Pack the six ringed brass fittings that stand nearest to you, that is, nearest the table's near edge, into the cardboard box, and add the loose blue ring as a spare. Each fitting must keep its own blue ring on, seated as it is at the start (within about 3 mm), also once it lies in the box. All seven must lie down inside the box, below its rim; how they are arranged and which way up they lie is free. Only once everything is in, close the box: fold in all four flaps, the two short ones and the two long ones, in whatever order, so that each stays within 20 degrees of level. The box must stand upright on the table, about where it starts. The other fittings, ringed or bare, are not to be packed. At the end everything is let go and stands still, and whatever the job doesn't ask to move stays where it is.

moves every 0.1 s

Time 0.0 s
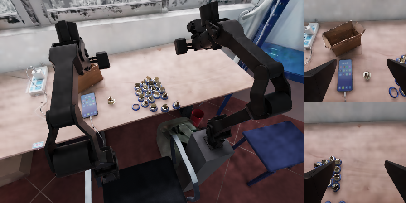C551 R538601411476566571595502530087 L432603379476565572595501530087

R509500501500503500500 L510505498498503500474
R517500501500506500500 L519509497497505499474
R538500503500512500500 L538518494493512498488
R552499504500517500500 L552524491490517498509
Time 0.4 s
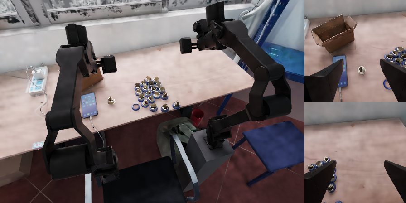C551 R549601412484566573598502519086 L443608377485570570598501520061

R562499504500520500500 L561528489489520499500
R564500504500521500500 L563529488489521499500
R559499504501519500500 L563528489488522500500
R554499504501517500500 L564529488488522501500
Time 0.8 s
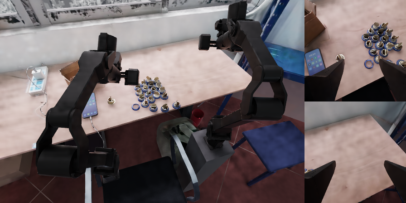C551 R573601414505566575600502492086 L468619372505581559599502490060

R536500503500511500500 L563529489489522502500
R524499502500508500500 L563529489489522503500
R510499501500503500500 L558526490490520503500
R504498501 L553523490491518504500
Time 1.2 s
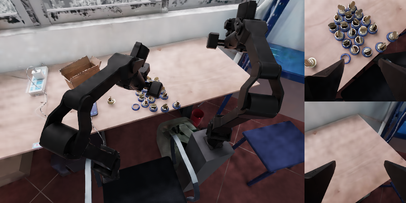C551 R582601415512566574598502482086 L492630367516589542592502461060

R500499500 L538516493494512503500
L525510495496508502500
L510504499498503501500
L503500500
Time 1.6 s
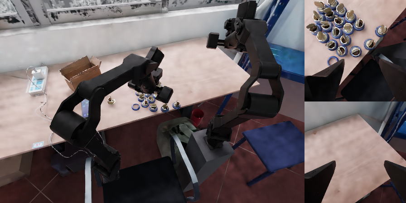C551 R582601415512567574598502482086 L501634365518592536587502452060

hold
hold
hold
hold
L507503502501499500471
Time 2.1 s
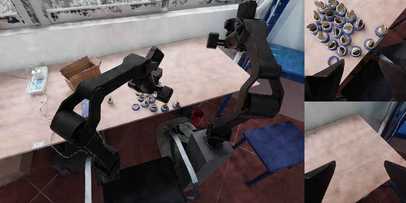C551 R582601415512566574598502482086 L501634365518592536588502452053

L513505505501498501471
L528512508502497503484
L540517512504495504505
L548522515506492505500
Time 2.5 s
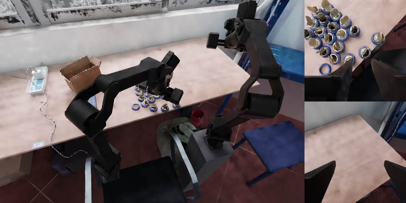C551 R582601415512566574598502482086 L513640369511591540590509456029

L551524515506491504500
L544524513506491503500
L536523511506491503500
L523518508504493502500
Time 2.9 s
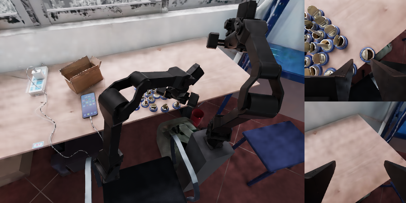C551 R582601415512566574598502482086 L529650374501587549593517468029

L514513504503496501500
L506506502
L502502501
hold
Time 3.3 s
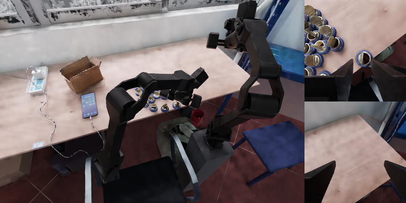C551 R582601415512566574598502482086 L531653375499586551594519471029

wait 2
L500505502500501500493
L501509505500502500493
L501514507
L501516508500503500505
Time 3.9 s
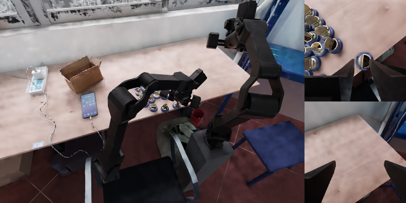C551 R582601415512566574598502482086 L532656377500586551594518470022

L502514506
L500512505500502500500
L501506503500502500478
L500504501499501501478
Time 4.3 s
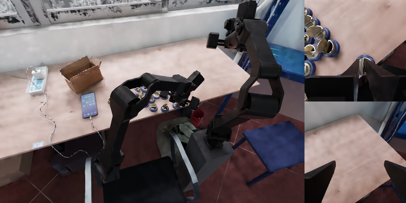C551 R582601415512566574598502482086 L532660378501586551593518467005

L500501500500500500491
hold
hold
hold
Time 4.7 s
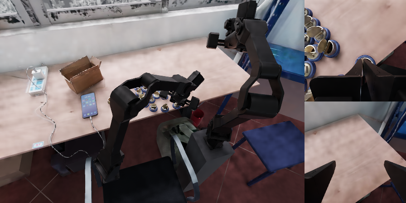C551 R582601415512566574598502482086 L532660378501586551593518467001

hold
L500490500
L499480499
L497465500
L496455501500499500499
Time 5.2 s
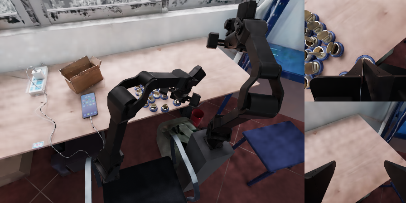C551 R582601415512566574598502482086 L532651378501586550593518467001

L482462509501494499499
L468475516502489498500
L451484524503484498499
L442487527503481498499
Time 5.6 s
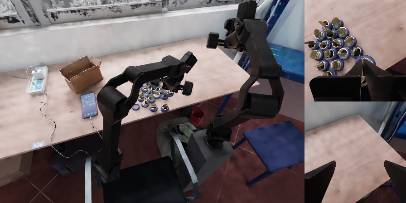C551 R582601415512566574598502482086 L518641385494585552597517483001

L438487529503479497499
L439486529504479497500
L439486529504480497500
L439486530504480498499
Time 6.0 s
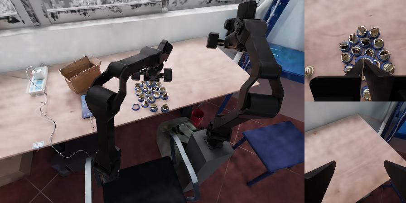C551 R582601415512566574598502482086 L493636397482583553598514512001

L439485530504480498500
L439485530504480498499
L440485529505481498499
L440485529505481499500
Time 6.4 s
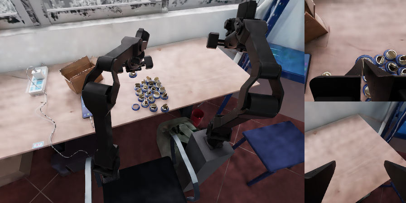C551 R582601415512566574598502482086 L472632408471581551593511536001

L439485529505482499499
L439485529505482499499
L439487529505483499499
L439487530505484499499
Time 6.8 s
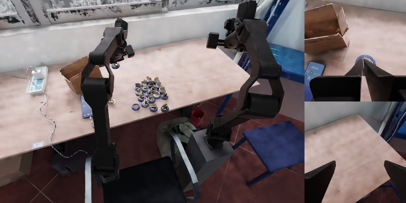C551 R582601415512566574598502482086 L445627421459578547579506560001

L442490528504486500499
L446493525504487500499
L463496518505491500499
L477497512506494500500
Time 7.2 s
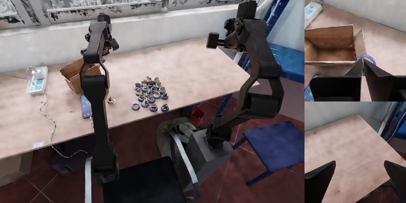C551 R582601415512566574598502482086 L426625430452576544569503572001

L490498506504497501499
L497499502
hold
L500498500
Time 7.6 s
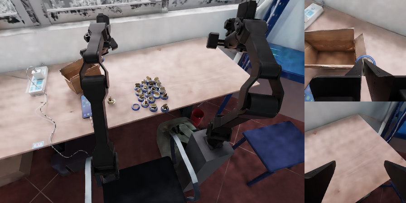C551 R582601415512566574598502482086 L424626431450575544568501573001

L500498500
L500497500
hold
hold
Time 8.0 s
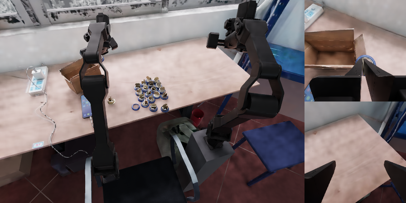C551 R582601415512566574598502482086 L424625431450574545568501573001

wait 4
L491502502
L482504503
L461510505500499501499
L447514507501499503500
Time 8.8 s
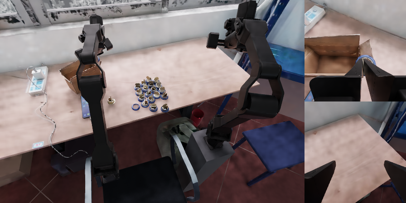C551 R582601415512566574598502482086 L417627432450574545567501574001

L451525507500500501499
L463536506497500498500
L483544505495501495499
L493549503493500494499
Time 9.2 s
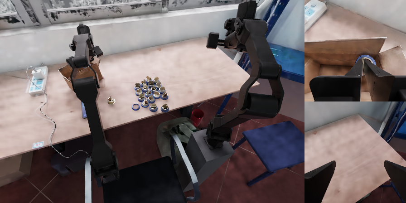C551 R582601415512566574598502482086 L401642434452577542567501574001

L499542501494500495499
L502532501496500496499
L504526499496500496499
L505523499496500496499
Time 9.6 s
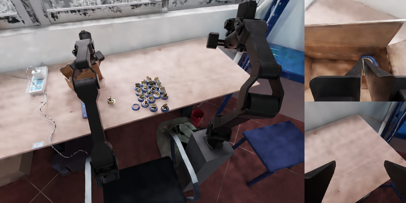C551 R582601415512566574598502482086 L402649434456580540567500574002

L507522498495500496499
L508524497495500496499
L506522496495500497514
L504521496496501498509
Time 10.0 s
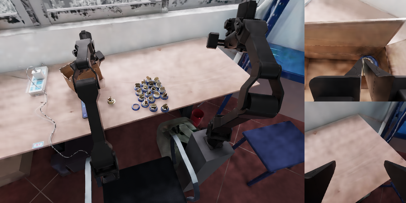C551 R582601415512566574598502482086 L403650434457581539566499575008

L503519497496501499508
L503516497496501499500
L501511498
L499505499
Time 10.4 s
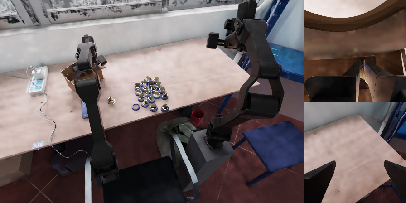C551 R582601415512566574598502482086 L404656433459584536568501574007

L500505499
L501503500
L500504499
L501503500
L501504499
L500503499
L500503499
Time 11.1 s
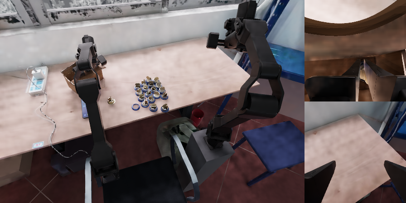C551 R582601415512566574598502482086 L404656433459584536568502574007

L500503499
L500502499
L499493497
L499484495500500501500
L502467493503500503500
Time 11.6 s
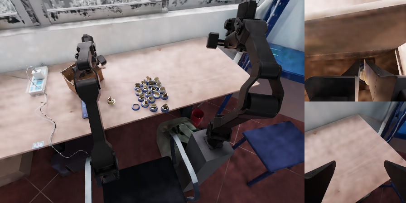C551 R582601415512566574598502482086 L404654432459584535567502574009

L505454492504500504500
L512452490503501503500
L518455488502503503500
L533475481499510502500
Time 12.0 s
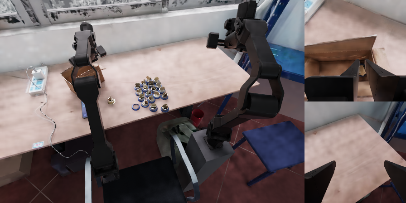C551 R582601415512566574598502482086 L410636428456581540570503572010

L544489475497516502500
L555501471495521502521
L559502469495523502521
L560505467496525502510
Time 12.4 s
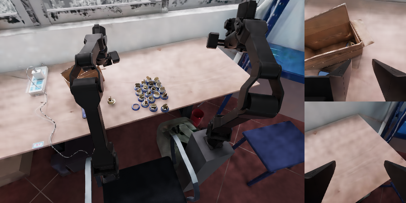C551 R582601415512566574598502482086 L432635416467583546587508548031

L560509467496526502500
L559510467496527502500
L559509468496528502500
L560509468497529503500
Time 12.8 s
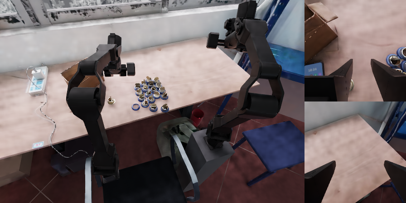C551 R582601415512566574598502482086 L456638403485585550599511511030

L560509468498529503500
L560509467498530503500
L561508467498532503500
L561509467499533502500
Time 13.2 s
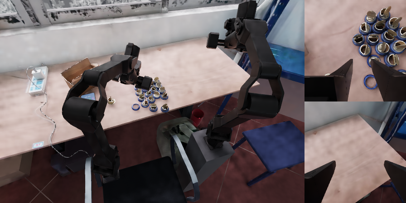C551 R582601415512566574598502482086 L477642391501586550596514474030

L560508467499533502500
L560509467500533503500
L560509467500534503500
L554514471500531502500
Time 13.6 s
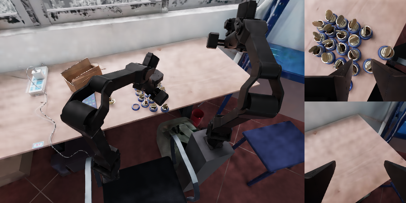C551 R582601415512566574598502482086 L503646376524587542569515430030

L549518474501529501500
L531519483500519501500
L518514491501512501500
L507506497501505500500
